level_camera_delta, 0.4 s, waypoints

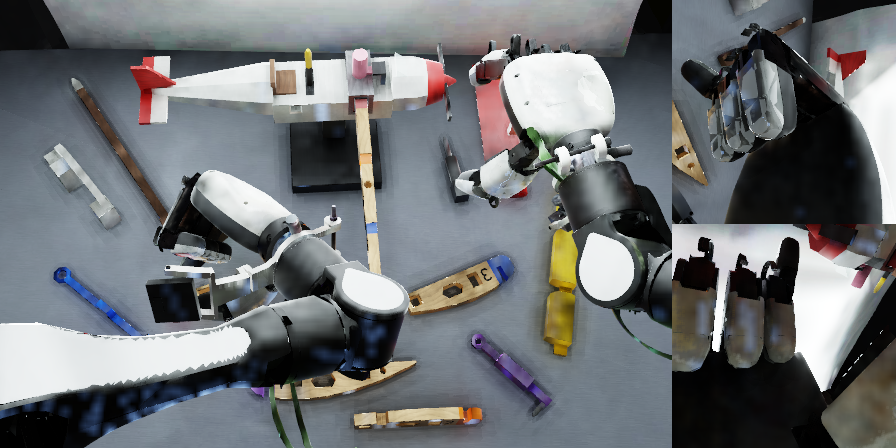R 146 638 420, -75 57 33, -14 36 -92, 88, tips 35 129 70, 36 16 81, 25 72 4, 40 72 -9, 54 69 -26. L -142 696 270, -24 97 -9, -36 0 93, 26, tips 30 -94 69, 31 -45 69, 17 -69 6, 31 -69 -8, 46 -70 -20. Camera 745, 0 90 44, 100 0 0

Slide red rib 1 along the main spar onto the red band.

R500500500500500500505t500499500i500500500 L495538495499500500520t499493502i500506502
